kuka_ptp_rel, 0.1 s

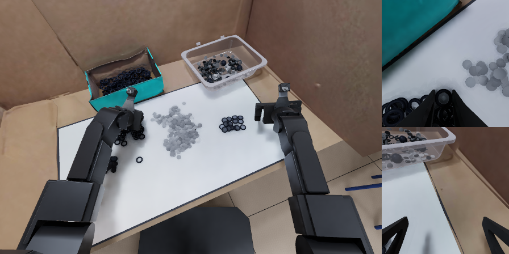R joints -5 8 -1 -86 0 0 34, 604 -279 77, 84 -10 -53, -3 -99 14, 99. L joints 10 -14 -4 81 14 -15 -54, 580 229 31, 56 -17 -81, -30 -95 -1, 23. Torso joints 40. Base. Camera 216 23 590, 50 0 -87, 0 -100 0

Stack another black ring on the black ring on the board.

L: PTP_REL {A1 0.00, A2 -0.02, A3 0.06, A4 0.00, A5 0.07, A6 -0.03, A7 0.03}
L: GRIP(18.0)
